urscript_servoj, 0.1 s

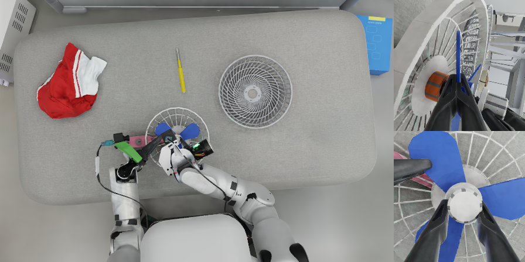R joints -39 -2 53 1 10 -35 76, 288 28 113, 55 15 -82, 38 -92 8, 21. L joints -15 4 0 14 -80 4 48, 307 80 81, 61 -72 -33, 22 -25 94, 2. Camera 259 -16 1167, 5 -1 -100, -12 -99 1
servoj([-0.6788, -0.0394, 0.9278, 0.0134, 0.1749, -0.6137, 1.3226]) # right
rq_move(126) # right
servoj([-0.2580, 0.0664, -0.0008, 0.2361, -1.3891, 0.0745, 0.8460]) # left
rq_move(242) # left

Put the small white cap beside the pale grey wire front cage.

rq_move(191) # right
rq_move(255) # left
